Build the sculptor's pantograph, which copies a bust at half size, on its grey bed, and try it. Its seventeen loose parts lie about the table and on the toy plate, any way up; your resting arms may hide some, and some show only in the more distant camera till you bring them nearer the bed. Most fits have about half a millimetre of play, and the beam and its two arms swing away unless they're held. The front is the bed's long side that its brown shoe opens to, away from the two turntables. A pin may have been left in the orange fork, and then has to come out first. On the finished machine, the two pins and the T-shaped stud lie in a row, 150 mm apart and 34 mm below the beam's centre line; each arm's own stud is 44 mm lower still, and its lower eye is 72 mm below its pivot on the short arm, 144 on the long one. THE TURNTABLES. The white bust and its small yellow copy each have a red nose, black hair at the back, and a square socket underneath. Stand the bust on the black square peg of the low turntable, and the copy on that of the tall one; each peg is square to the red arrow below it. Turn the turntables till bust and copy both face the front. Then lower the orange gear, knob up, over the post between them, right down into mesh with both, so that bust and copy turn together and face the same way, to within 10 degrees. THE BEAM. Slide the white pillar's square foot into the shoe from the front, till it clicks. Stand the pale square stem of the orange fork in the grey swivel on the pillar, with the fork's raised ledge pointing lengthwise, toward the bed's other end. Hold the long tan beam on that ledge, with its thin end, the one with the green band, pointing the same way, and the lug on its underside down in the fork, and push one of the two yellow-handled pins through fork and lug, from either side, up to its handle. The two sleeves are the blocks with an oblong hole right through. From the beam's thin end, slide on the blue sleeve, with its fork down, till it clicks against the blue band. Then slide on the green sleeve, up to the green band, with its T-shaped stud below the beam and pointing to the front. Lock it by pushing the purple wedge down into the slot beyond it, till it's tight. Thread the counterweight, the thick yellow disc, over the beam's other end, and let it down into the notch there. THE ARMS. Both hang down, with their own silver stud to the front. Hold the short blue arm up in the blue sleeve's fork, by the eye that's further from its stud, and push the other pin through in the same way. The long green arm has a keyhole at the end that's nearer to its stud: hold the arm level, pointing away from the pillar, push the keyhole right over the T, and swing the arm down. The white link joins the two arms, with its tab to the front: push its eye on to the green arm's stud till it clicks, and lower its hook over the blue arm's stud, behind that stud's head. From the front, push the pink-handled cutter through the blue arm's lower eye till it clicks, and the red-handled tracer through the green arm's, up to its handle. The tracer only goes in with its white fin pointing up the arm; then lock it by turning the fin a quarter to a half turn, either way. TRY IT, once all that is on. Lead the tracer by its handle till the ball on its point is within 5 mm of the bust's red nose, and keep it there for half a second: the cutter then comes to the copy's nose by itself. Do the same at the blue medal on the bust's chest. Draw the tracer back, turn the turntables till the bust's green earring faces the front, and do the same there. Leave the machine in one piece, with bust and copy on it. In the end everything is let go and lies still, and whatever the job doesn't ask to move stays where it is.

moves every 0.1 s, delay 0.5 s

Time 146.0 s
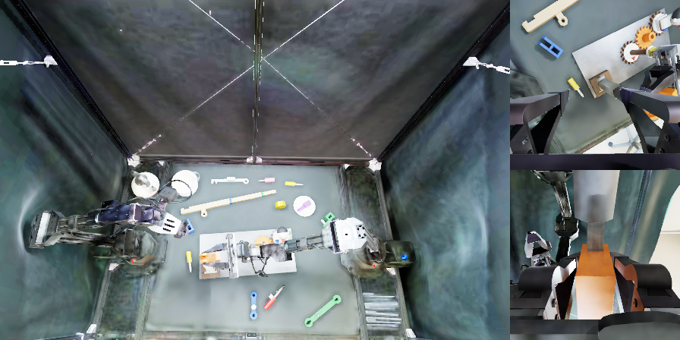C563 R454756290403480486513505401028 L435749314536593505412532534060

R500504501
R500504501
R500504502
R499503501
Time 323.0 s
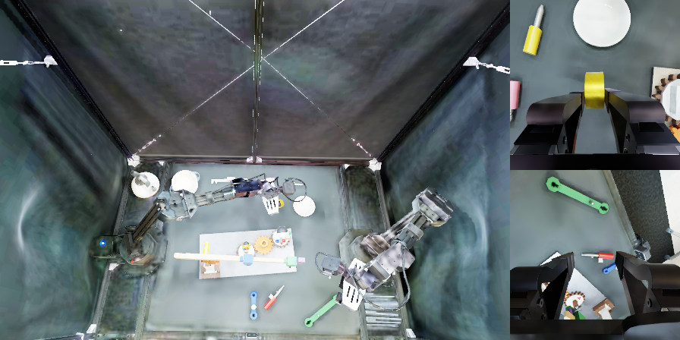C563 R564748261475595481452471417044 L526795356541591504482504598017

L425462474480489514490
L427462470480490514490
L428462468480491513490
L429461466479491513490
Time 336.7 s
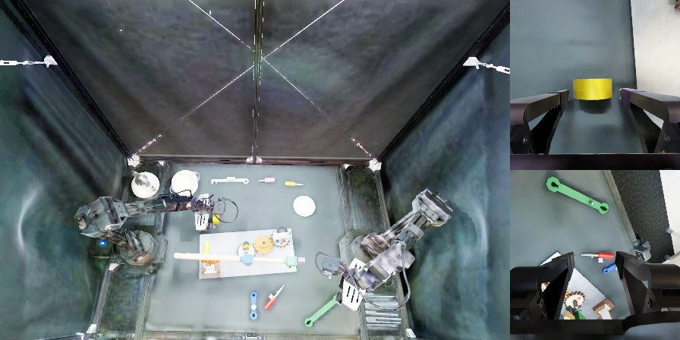C563 R564748261475595481452470417044 L459808341539592499501501600060

L499504498500501501460
L499503499500501500460
L500502499500501500460
L499503499500501501460
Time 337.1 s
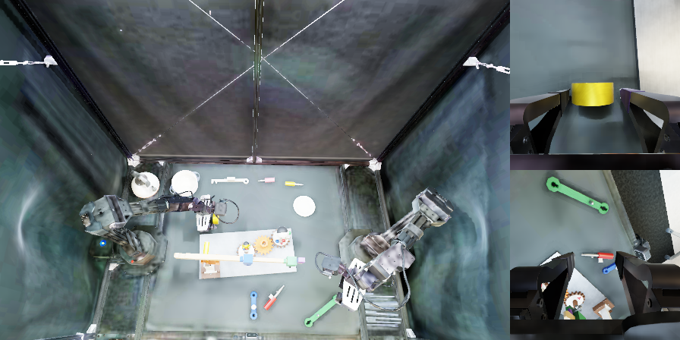C563 R564748261475595481452470417044 L460810341539592499501501600060

L499502500501501501460
L499502500501501501460
L497504500
L495504501500500502490
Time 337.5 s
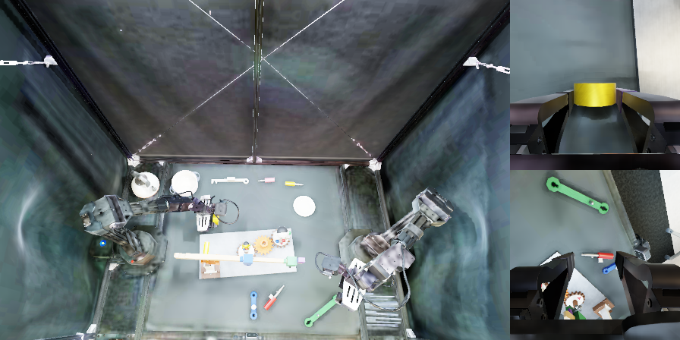C563 R564748261475595481452470417044 L460810341540592498502501600044

L496504501
L496504500
L497504501
L497504501
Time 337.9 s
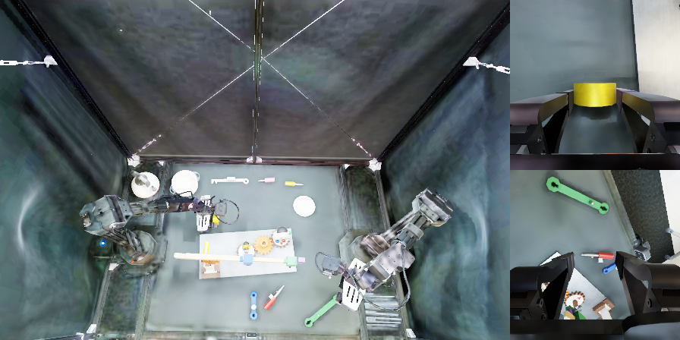C563 R564748261475595481452470417044 L460810341540592498502501600044

L496504500
L497504500
L497504501
L497504501
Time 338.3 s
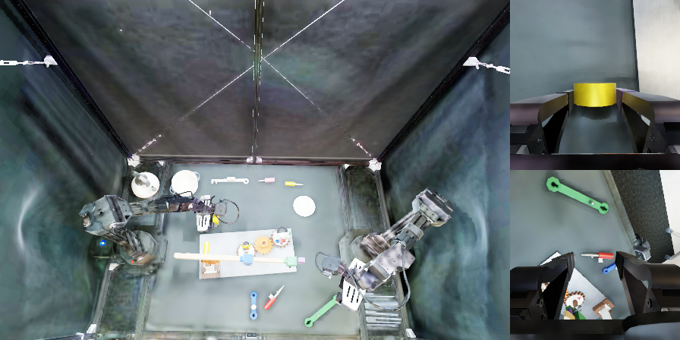C563 R564748261475595481452470417044 L460810341540592498501501600044

L497503501
L496504500
L497492501
L497480501
L499465502
L504454505501501498490
L491446500495500502490
L476442495489499507490
L459450482478498513490
L449461470470499517490
L448468457461500517490
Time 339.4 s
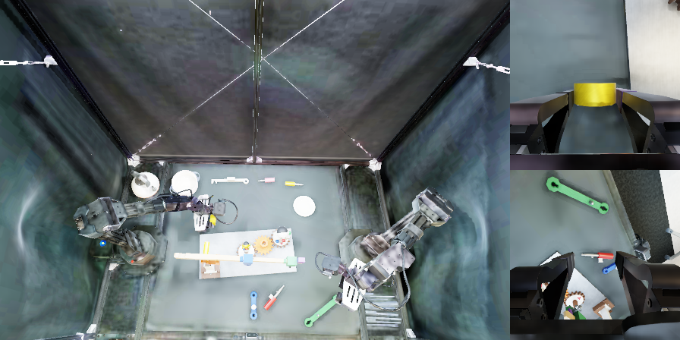C563 R564748261475595481452470417044 L457803339536593496502504600044

L453470452457501515490
L463468450453502510490
L470467451451502507490
L477465454449500504490
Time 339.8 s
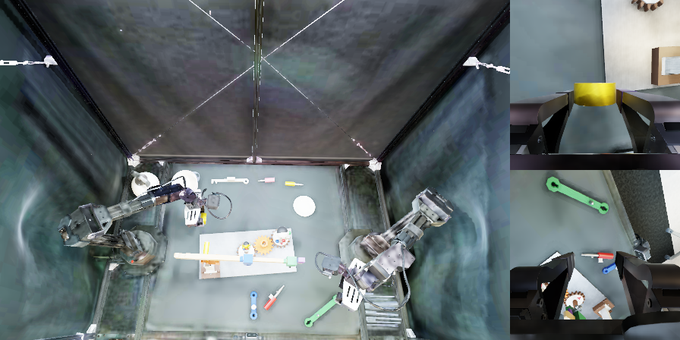C563 R564748261475595481452470417044 L444788332520594472498529596044

L482462458448498501490
L489460466448494498490
L493459472448491496490
L499462478451487496490
